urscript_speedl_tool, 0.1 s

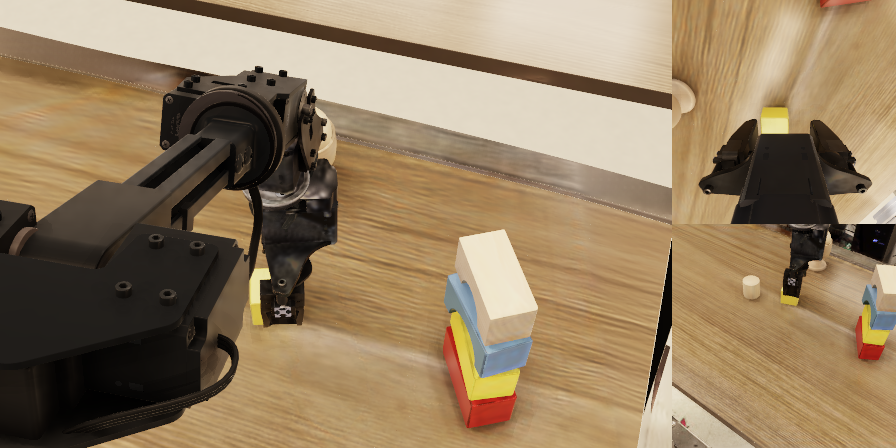R -37 536 378, 0 100 -1, 7 -1 -100, 50. Camera 589, 0 79 62, 100 0 0

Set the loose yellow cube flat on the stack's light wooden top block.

speedl(in_tool([-0.004, -0.001, 0.000, 0.00, 0.00, 0.00]), a=5)
rq_move(0)
